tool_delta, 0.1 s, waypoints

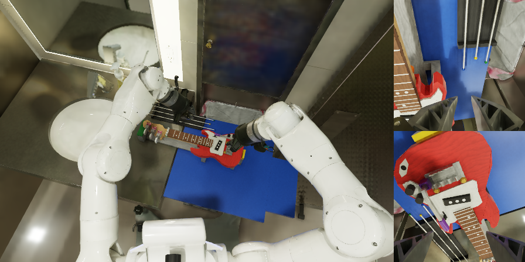R 150 873 395, -37 91 21, -60 -6 -79, 46. L 0 924 534, 54 84 2, 22 -17 96, 17. Camera 1083, 1 90 44, 100 -1 0

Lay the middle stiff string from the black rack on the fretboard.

R493498501501510495501 L532509491498507501501
